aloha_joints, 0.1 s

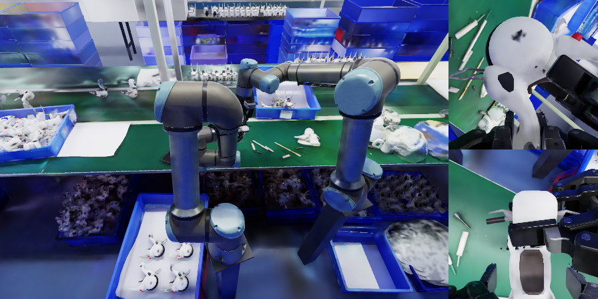R joints 109 -75 95 -109 -79 15, 481 53 196, -8 18 -98, -7 98 19, 76. L joints 67 -65 136 -226 -142 73, 425 37 214, 20 -94 -27, 65 -8 76, 26. Camera -342 450 927, 66 -26 -71, -37 -93 0
[1.168, -1.134, 2.372, -3.939, -2.482, 1.276, 0.30, 1.895, -1.317, 1.657, -1.897, -1.377, 0.260, 0.86]

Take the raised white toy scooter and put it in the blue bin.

[1.168, -1.134, 2.372, -3.939, -2.482, 1.276, 0.00, 1.866, -1.380, 1.513, -1.691, -1.377, 0.231, 0.87]
